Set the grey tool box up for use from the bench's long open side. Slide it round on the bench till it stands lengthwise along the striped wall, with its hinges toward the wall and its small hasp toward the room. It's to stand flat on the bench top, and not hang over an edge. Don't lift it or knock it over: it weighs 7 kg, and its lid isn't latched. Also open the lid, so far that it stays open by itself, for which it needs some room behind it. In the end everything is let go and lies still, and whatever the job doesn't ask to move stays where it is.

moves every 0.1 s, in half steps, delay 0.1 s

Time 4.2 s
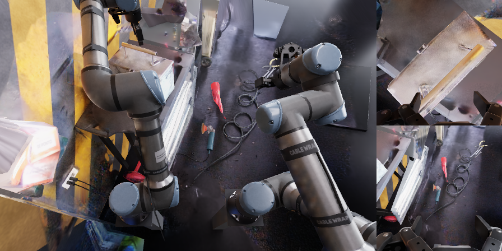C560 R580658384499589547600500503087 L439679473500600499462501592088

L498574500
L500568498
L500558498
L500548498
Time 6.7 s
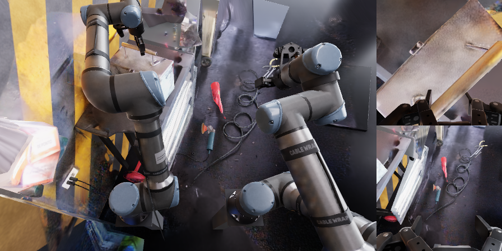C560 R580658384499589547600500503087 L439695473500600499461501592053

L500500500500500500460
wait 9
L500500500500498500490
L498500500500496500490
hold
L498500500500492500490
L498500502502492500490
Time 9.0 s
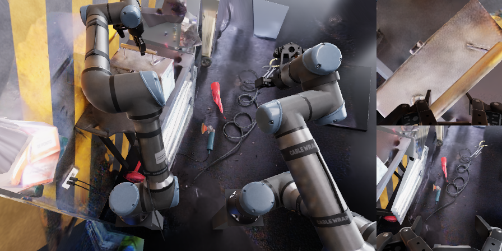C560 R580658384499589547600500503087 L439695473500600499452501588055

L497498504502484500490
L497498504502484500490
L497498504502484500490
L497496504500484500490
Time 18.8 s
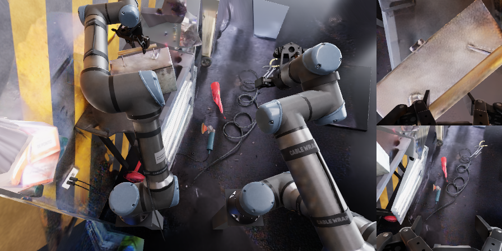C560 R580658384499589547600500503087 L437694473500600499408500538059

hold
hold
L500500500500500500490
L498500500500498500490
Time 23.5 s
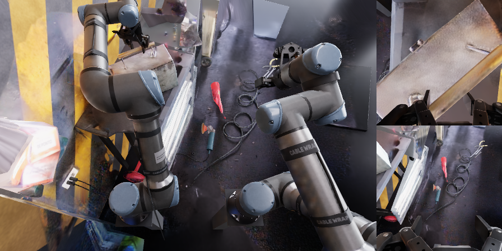C560 R580658384499589547600500503087 L436694473499600499402499518059

L500502500502488500490
L500500498502488498490
L501500496502486498490
L501500494500484498490
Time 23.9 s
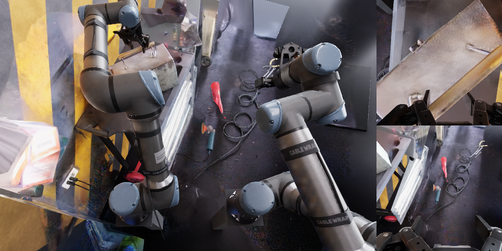C560 R580658384499589547600500503087 L436694473498600499401499515059

L500500500500500500490
hold
L501502510
L503504521
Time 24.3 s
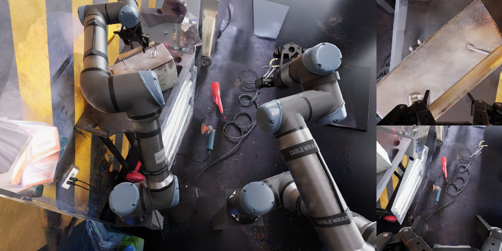C560 R580658384499589547600500503087 L436694473499600499401499513059

L503504521
L504504519500500500490
L506504513
L509504507500496498490
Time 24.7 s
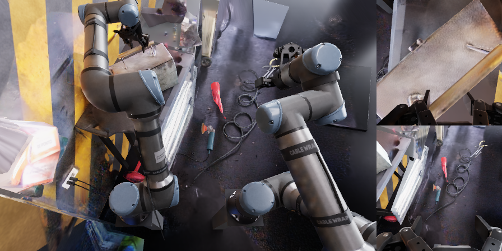C560 R580658384499589547600500503087 L435694474498600499401498514058

L509504505502494498490
L500500500500500500490
hold
L500500498
L503500508
L503500506
L503500508500498500490
L503502506500494500490
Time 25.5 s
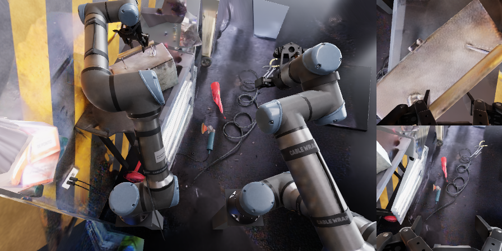C560 R580658384499589547600500503087 L435694474498600498401498514058

L503502505502492500490
L504502501502490500490
L504500499502490498490
L505500497502488498490
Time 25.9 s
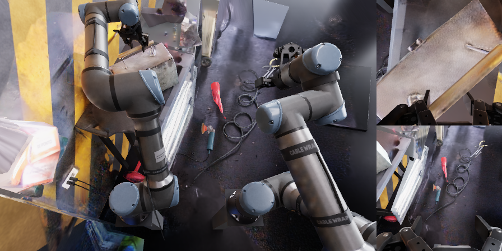C560 R580658384499589547600500503087 L435694475497600498401498512058

L505500495502488498490
L503500492502486498490
L500500500500500500490
hold
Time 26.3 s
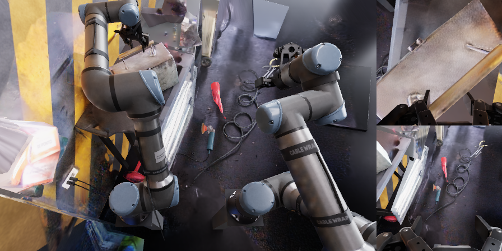C560 R580658384499589547600500503087 L435694474498600498401498510058

L498502512
L497504524
L497504524
L497504522
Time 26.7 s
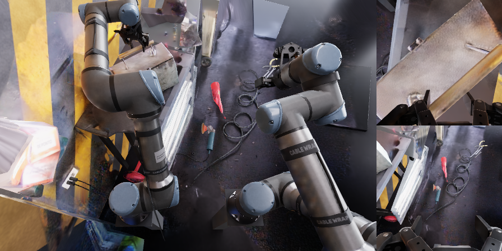C560 R580658384499589547600500503087 L435694475497600498400498510058

L502504514
L505502509
L505502507
L507502507
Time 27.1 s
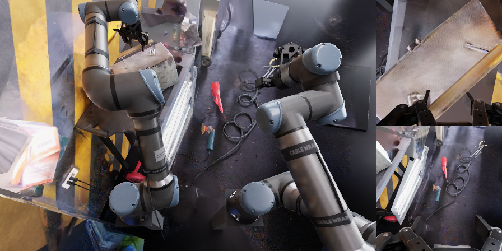C560 R580658384499589547600500503087 L434694476497600498401497510058

L507502505
L507502505
L507502505500498498490
L507502505502496498490
L506502503
L508502501502492498490
L506502499502492498490
L500500500500500500490
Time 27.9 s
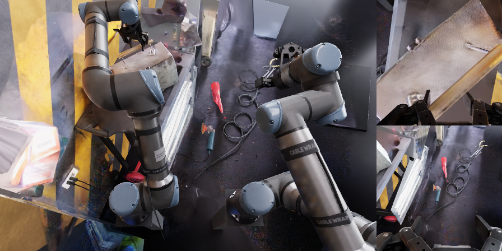C560 R580658384499589547600500503087 L434694476497600498401497510058

hold
hold
hold
hold
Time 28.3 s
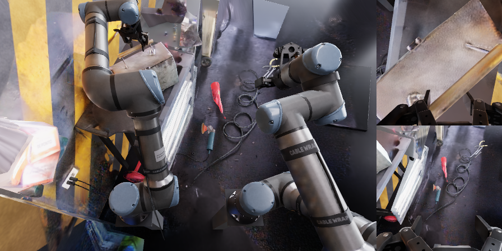C560 R580658384499589547600500503087 L435694476497600498400497509058

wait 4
L500502500500496500490
hold
L500502498500492500490
L501502496500490500490
L501502492500488500490
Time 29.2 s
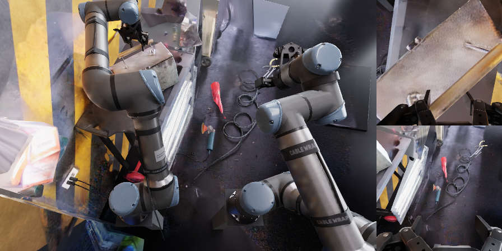C560 R580658384499589547600500503087 L435694476497600498400497509058

L501502490502488498490
L502502488502486498490
L500504486502486498490
L500504484500484498490
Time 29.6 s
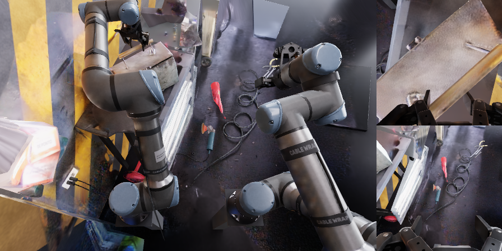C560 R580658384499589547600500503087 L435693475497600499400497505058

L500500500500500500490
L500500500
hold
hold
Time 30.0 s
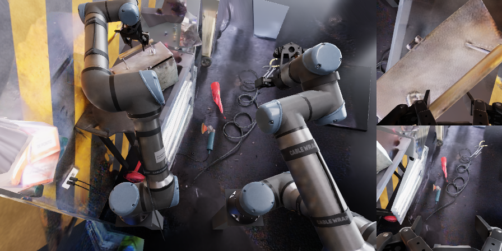C560 R580658384499589547600500503087 L435693475497600499400497503058

hold
hold
hold
hold
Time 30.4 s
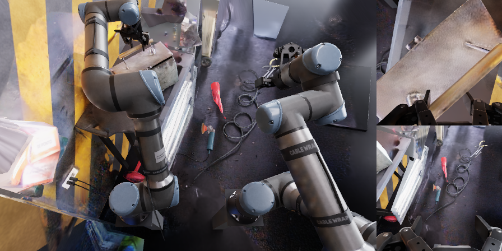C560 R580658384499589547600500503087 L435693475497600499400497504057

hold
L500502500500496500490
hold
L500502498500494500490
L498502498500492500490
L499502496500490500490
L499502494500488498490
L499502492500488498490
L500502488500486498490
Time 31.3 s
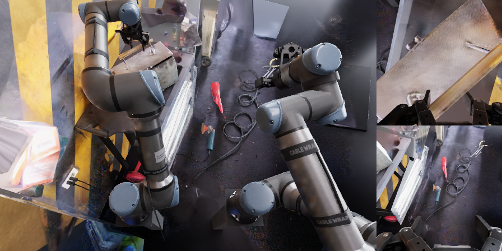C560 R580658384499589547600500503087 L435693475497600499400497502058

L500500486500486498490
L500500484500484498490
L498500484500484498490
L498498482500482498490
